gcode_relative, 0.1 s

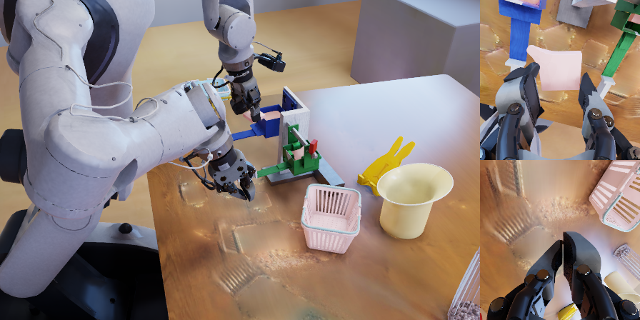R 322 -208 163, 39 11 -91, 87 28 41, 0. L 346 54 212, 21 13 -97, 55 -84 1, 38. Camera 282 -989 822, 3 81 -59, 100 -3 0

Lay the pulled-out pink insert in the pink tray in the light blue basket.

T1 G91 G1 X-1.2 Y6.1 Z-4.9 A-0.2 B-0.3 C-0.4 S0.0
T2 G91 G1 X-3.4 Y9.4 Z3.9 A-0.1 B0.1 C1.5 S26.3
